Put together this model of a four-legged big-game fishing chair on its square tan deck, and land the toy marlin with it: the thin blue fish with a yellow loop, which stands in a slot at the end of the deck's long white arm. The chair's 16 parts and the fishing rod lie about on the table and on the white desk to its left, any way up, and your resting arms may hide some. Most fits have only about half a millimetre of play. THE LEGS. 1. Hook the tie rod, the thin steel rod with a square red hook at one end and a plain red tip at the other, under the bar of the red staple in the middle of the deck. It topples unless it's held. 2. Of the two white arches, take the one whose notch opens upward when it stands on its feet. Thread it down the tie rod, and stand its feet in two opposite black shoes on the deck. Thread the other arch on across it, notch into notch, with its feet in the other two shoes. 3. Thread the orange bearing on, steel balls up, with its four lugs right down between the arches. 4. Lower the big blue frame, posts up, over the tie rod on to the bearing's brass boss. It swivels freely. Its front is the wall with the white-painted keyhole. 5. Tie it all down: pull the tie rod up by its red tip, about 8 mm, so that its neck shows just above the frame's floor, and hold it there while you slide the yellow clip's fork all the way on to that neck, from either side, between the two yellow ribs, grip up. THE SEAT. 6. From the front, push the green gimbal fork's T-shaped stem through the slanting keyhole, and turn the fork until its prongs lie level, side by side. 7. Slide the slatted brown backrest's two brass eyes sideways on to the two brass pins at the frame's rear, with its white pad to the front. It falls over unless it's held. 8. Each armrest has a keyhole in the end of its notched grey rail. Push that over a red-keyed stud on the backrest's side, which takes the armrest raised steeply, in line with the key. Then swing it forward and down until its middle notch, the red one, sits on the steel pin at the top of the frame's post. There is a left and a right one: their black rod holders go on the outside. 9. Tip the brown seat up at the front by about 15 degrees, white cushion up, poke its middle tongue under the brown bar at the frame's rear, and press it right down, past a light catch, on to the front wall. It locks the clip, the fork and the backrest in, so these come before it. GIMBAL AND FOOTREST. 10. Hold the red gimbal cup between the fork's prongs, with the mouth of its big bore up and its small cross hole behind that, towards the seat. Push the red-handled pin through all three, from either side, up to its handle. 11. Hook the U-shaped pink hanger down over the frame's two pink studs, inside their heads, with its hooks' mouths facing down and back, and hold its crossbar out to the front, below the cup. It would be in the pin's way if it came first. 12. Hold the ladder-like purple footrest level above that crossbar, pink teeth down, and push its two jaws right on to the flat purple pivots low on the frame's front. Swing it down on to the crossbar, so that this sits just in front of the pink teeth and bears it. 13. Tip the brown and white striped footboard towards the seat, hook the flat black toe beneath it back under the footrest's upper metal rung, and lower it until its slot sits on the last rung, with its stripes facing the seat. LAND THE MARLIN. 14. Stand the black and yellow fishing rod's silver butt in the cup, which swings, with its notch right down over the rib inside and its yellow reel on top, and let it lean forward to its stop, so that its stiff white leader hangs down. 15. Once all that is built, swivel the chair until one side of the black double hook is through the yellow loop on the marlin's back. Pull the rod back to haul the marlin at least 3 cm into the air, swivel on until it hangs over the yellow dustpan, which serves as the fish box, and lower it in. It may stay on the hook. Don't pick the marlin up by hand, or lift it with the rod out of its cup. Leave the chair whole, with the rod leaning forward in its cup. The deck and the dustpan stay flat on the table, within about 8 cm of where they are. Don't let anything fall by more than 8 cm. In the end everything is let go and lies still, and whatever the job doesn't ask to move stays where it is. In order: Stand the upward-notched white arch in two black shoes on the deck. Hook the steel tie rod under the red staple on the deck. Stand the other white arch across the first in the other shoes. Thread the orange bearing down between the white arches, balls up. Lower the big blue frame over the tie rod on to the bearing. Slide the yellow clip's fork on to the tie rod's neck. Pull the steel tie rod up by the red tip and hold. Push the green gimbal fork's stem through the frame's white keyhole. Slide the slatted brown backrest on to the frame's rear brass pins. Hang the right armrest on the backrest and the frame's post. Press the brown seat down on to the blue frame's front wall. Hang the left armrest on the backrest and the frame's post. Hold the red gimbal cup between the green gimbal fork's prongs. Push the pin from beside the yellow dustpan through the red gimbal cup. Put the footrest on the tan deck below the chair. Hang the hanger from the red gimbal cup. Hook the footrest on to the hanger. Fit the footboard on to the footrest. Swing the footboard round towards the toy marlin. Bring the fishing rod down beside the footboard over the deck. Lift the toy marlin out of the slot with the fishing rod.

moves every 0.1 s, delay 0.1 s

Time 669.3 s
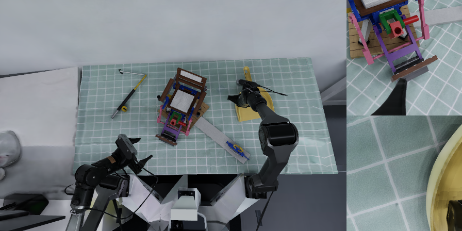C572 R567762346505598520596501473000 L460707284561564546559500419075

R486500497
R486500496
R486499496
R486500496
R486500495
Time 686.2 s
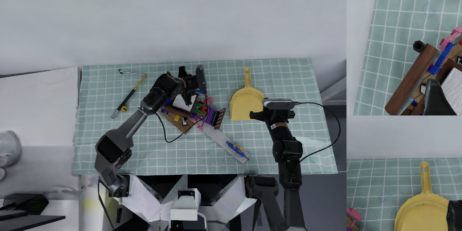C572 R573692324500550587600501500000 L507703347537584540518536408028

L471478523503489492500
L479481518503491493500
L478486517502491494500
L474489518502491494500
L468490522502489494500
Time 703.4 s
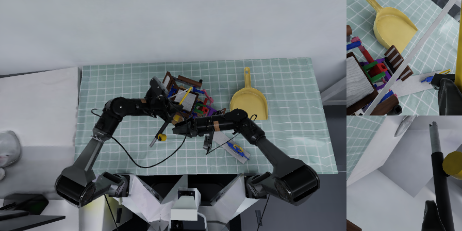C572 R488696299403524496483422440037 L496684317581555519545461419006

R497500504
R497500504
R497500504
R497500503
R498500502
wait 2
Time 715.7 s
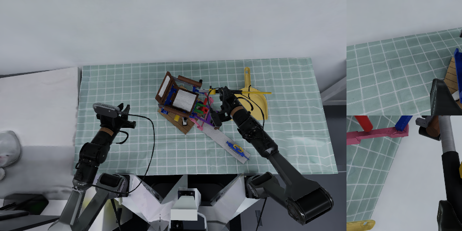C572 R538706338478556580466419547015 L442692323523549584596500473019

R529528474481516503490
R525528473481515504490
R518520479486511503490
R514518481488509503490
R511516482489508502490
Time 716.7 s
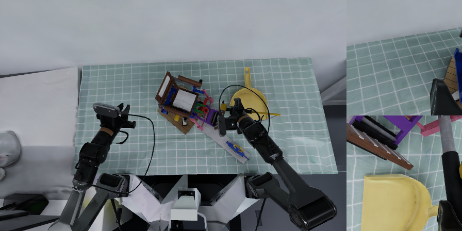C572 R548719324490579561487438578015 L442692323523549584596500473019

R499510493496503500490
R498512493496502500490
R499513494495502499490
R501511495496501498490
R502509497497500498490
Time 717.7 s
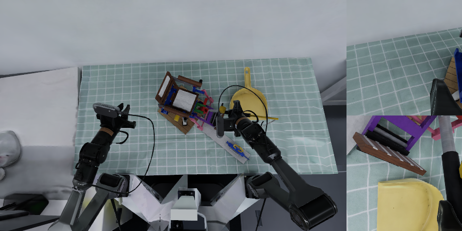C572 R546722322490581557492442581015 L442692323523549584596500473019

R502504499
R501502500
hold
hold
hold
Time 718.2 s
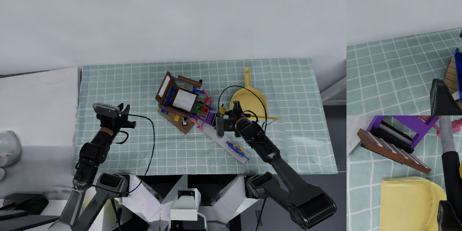C572 R547723322491582556490443582015 L442692323523549584596500473019

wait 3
R498501501
R495503502
R495504502
R494504503500501502490
R493503504501501503490
R493503504501501503490
R495501503501501503490
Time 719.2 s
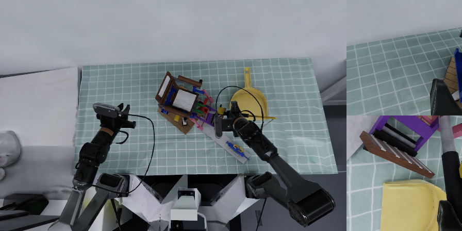C572 R545725322492583555489444582015 L442692323523549584596500473019

R497500502
R498499502
R498499501
R498499502
R498499501
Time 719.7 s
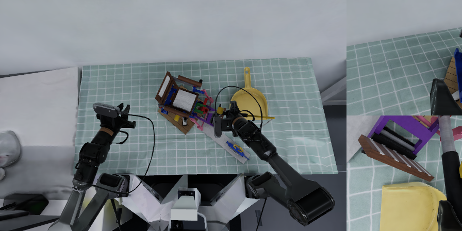C572 R545726323491583556490444582015 L442692323523549584596500473019

hold
hold
hold
hold
R497503501
R494506503499500501490
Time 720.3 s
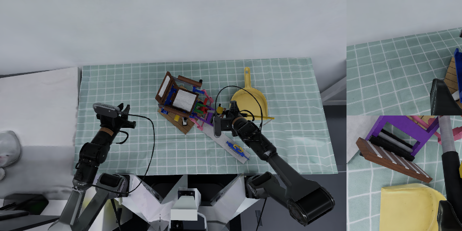C572 R544725323490582556492443582015 L442692323523549584596500473019

R493507503
R495505503
R497502502
R498500501
hold
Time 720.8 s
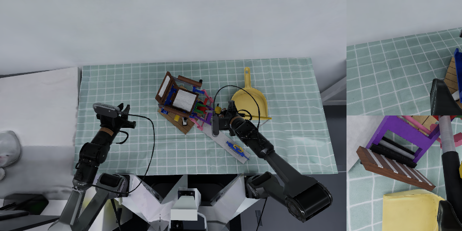C572 R542728324490583555493444583015 L442692323523549584596500473019

R498499500
R499500501
R499500501
R499500502
R499500502
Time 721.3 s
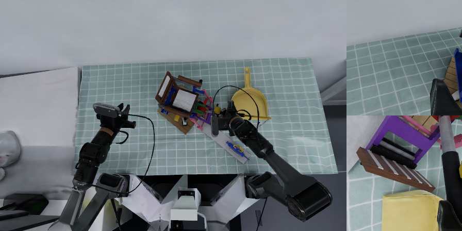C572 R542728324490583555492444582015 L442692323523549584596500473019

R499500502
hold
R499500501
hold
R499500500
R498499499
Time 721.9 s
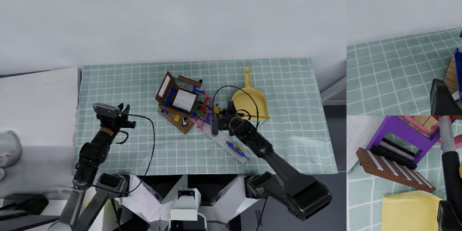C572 R542728324490583555492444582015 L442692323523549584596500473019

R498499500
R498499501
R497500501
R496501502
R496502502
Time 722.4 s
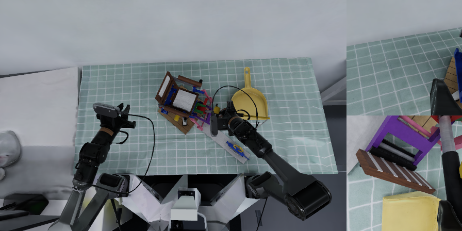C572 R541728324490583555492444582015 L442692323523549584596500473019

R495502503
R497501502
R498500502
hold
hold
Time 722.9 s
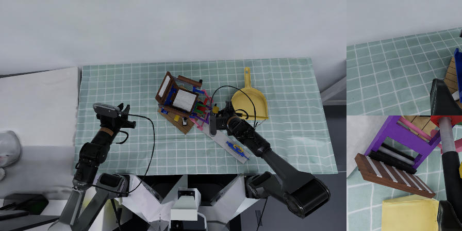C572 R540729325490583556492444582015 L442692323523549584596500473019

R499500500500500500490
R499501500500501501490
R499502500500500503490
R499504501501500504490
R498504502500499503490
R498504502500499503490
R498503502
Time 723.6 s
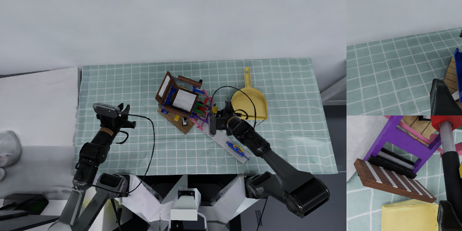C572 R539730325487582556493443582015 L442692323523549584596500473019

R497502501
R497503500
R497504499501502501490
R498504500502502503490
R498505500502502504490
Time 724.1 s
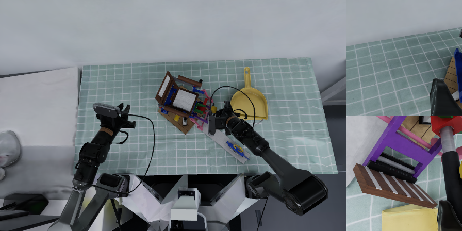C572 R538731326486582556494443582015 L442692323523549584596500473019

R498505501501500504490
R498504502500499503490
R499502501
hold
hold
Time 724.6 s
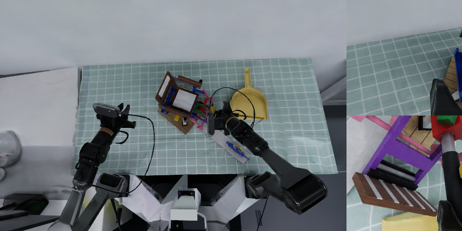C572 R537733326483581557495442581015 L442692323523549584596500473019

hold
hold
hold
hold
hold
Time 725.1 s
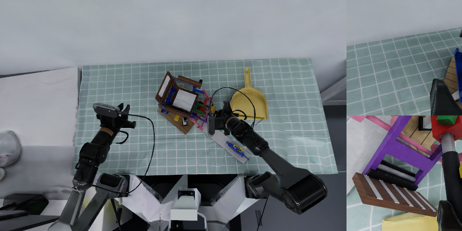C572 R537733326483581557495442581015 L442692323523549584596500473019

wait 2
R500500500501500499490
R498500501503499498490
R497501501503498498490
R496501501504498498490
R496501501498502500490
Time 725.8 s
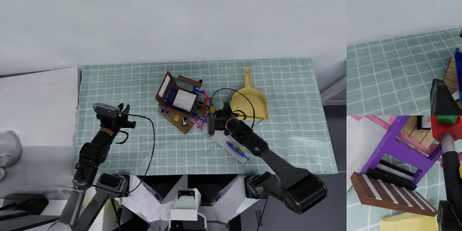C572 R537733326484579559494440580015 L442692323523549584596500473019

R496501501492505503490
R497501501497502501490
R497501501504497498490
R498501502501499499490
R498501501495503502490
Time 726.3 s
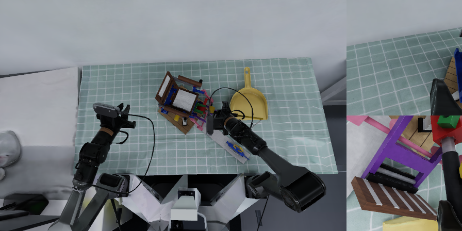C572 R536734327484580558495441581015 L442692323523549584596500473019

R498501501497502501490
R498501501502499498490
R497501502503498498490
R496501502501499499490
R496502502
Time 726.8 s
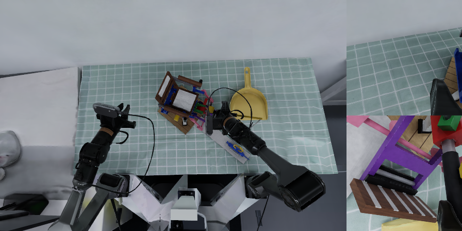C572 R535734327484580558495441581015 L442692323523549584596500473019

R495502502
R496502503
R497501502
R497501502
R497501502
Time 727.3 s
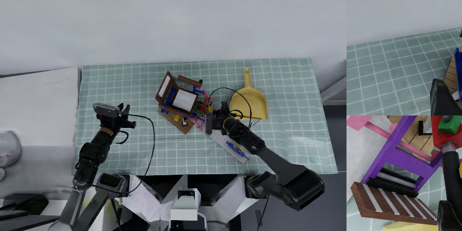C572 R535734327484580557496441581015 L442692323523549584596500473019

R497500502
R498501502
R498501501
hold
hold
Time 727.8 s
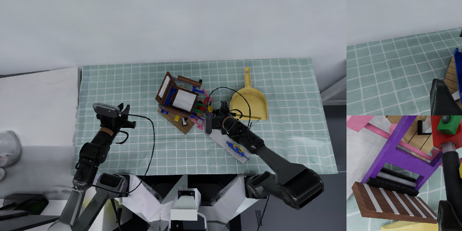C572 R535734327484580557496441581015 L442692323523549584596500473019

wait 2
R500501501502497501490
R501502503504494502490
R500503503501496504490
R499503502497500506490
R499503500500500505490
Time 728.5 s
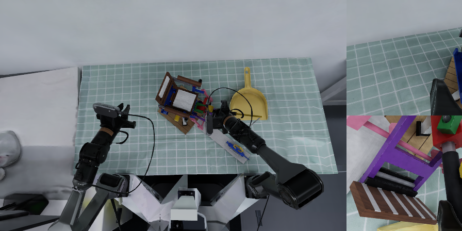C572 R535735328481580557495441581015 L442692323523549584596500473019

R498503500504498503490
R498503500504498503490
R497502500502499504490
R497501500501499503490
R497501500501499503490
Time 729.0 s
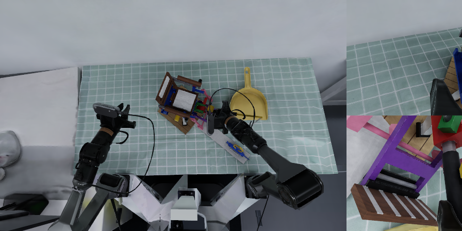C572 R536736328479578558496440580015 L442692323523549584596500473019

R497501499
R497501499
R497501499
R497501499
R497501499
R497501499
R497501499
R497501499
R497501499
R497501499
R497501499
R497499500500499501490
R497498500500498499490
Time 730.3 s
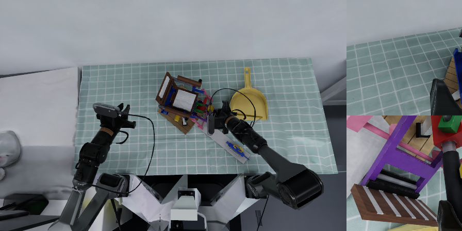C572 R536736328478578558496440580015 L442692323523549584596500473019

R498496501499497498490
R498495501499496497490
R497495502501495495490
R496495501502495495490
R496497500499499497490
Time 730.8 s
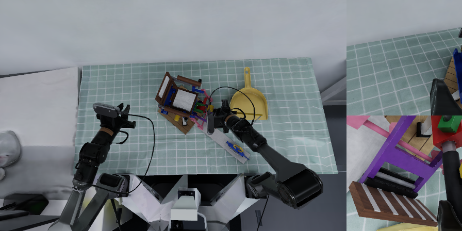C572 R535735329480580557491441580015 L442692323523549584596500473019

R495498498495502499490
R496500498499501499490
R496501499504498498490
R496501500502499500490
R497501501497500502490
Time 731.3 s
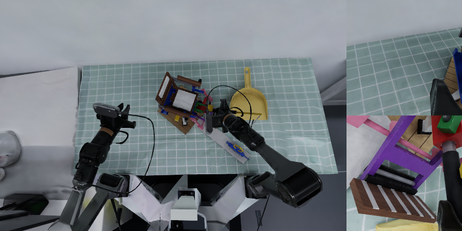C572 R535734329484581557490441580015 L442692323523549584596500473019

R496500500499499503490
R496500500502497502490
R495501500503497502490
R496501499502498502490
R496501499501499503490
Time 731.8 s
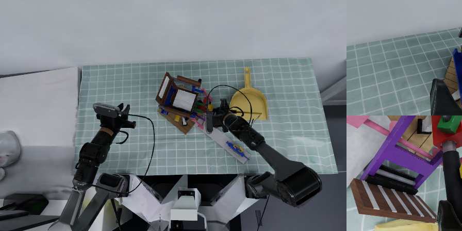C572 R535735329483581556491442581015 L442692323523549584596500473019

R496501499501499503490
R496501499501498502490
R496500499501498502490
R495500499502498502490
R495500499
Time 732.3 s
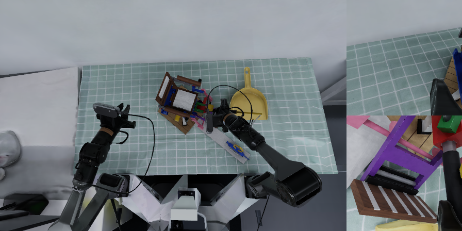C572 R535735329483581556492443581015 L442692323523549584596500473019

R495500499
R495500499
R495500498
R495500498
R495500498
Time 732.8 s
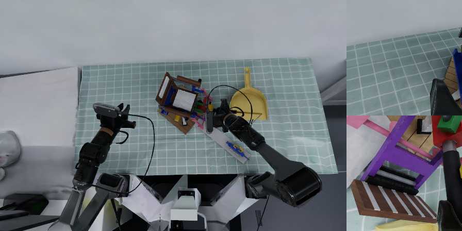C572 R535735329483581556492442581015 L442692323523549584596500473019

R495500499
R495500499
R496501499502498503490
R497503500503498504490
R497504500504498506490
R497505500504498507490
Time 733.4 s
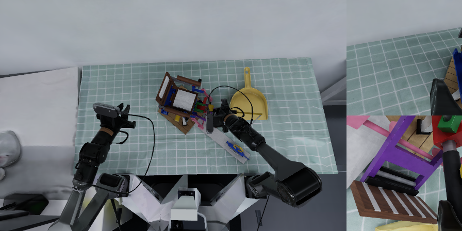C572 R536735330481580557493441580015 L442692323523549584596500473019

R496503500503498506490
R496501500502498504490
R495501499502499503490
R495501499501499503490
R495501499501499503490
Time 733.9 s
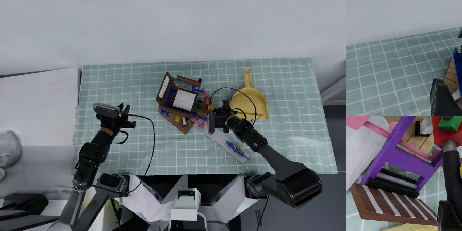C572 R536736330478578558494439579015 L442692323523549584596500473019

R495501499
R495500499
R495501499
R495500499
R495500499
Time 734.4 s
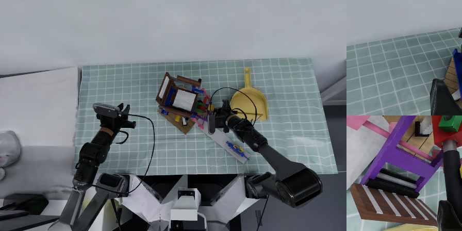C572 R536736330477578558494439579015 L442692323523549584596500473019

R495501499
R495501499
R495501499
R495501499501499502514
R495500499501499502514
R495501499501499502511
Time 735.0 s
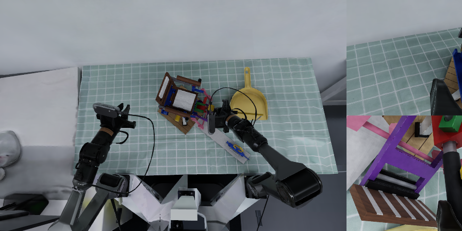C572 R534736330476578558494439579027 L442692323523549584596500473019

R501500498
R503500498
R503500498
R505495496
R506491493
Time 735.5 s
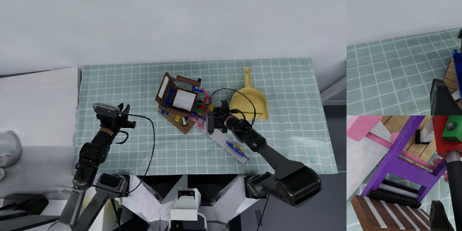C572 R534737329475577558494439579027 L442692323523549584596500473019

R509482487
R512477481
R510483485
R507492490
R504498495
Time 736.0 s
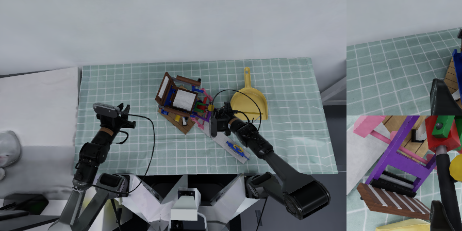C572 R536730325474577559494438578027 L442692323523549584596500473019

R503499497
R503499498
R503499498
R502499498
R502499499
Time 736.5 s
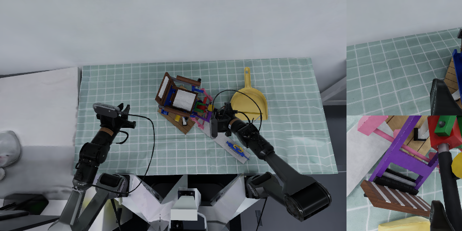C572 R536730324475577558494438579027 L442692323523549584596500473019

hold
hold
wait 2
R507490496500503501500 L508499505499504502500
R513480492500506501500 L515497509499507505500
R520473487501509503500 L523496513498510506517
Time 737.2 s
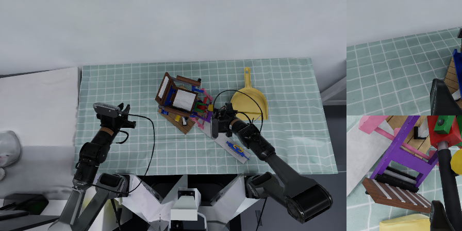C572 R538728322476577559496439579027 L444692324524550583596502471019

R525469486502511504500 L528496514498512507517
R527467486502512505500 L529496514498513508509
R528469483502513506500 L530497513498514509500
R528470481503514507500 L532498512498514508500
R527470480503514508500 L534500512497514508500
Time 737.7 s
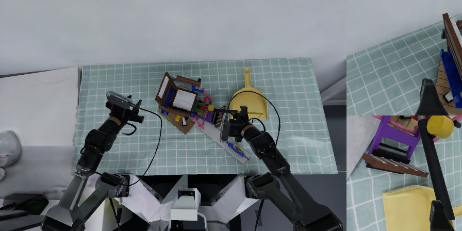C572 R549715315481574565513436576027 L455692330532556577589511455036

R518479486502510506500 L525500508498510505500
R518482483502510506500 L526500507498510505500
R519480479503512507500 L530501508498512505500
R523478476503513508500 L535502509498513506500
R524481472504514509500 L539504508498515507500
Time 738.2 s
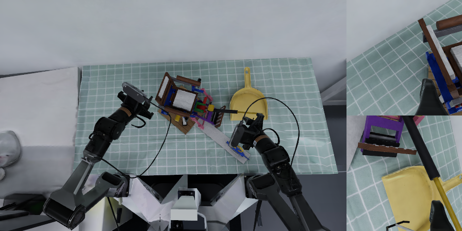C572 R557708308485570570529436571027 L464692333537560570580517443036

R524482469505514509500 L541505507498515507500
R519484470504513509500 L539505506499514507500
R519489468503514509500 L541507505499515507500
R518492465504514509500 L543508504499516507500
R514493468504512508500 L539508503499514507500
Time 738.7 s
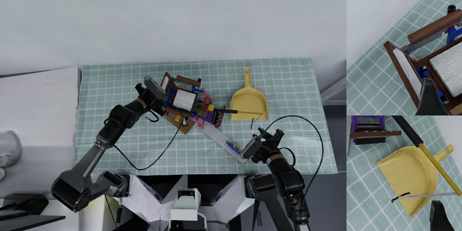C572 R567701293493562578553436555027 L481695337544566560563524427036

R509496472504509507500 L541510500499514507500
R507498476503508506500 L542511499499515506500
R506499479503507506500 L540511499500515506500
R503500487501504504500 L540513497500515507500
R500500494500502503500 L543513495500515507500
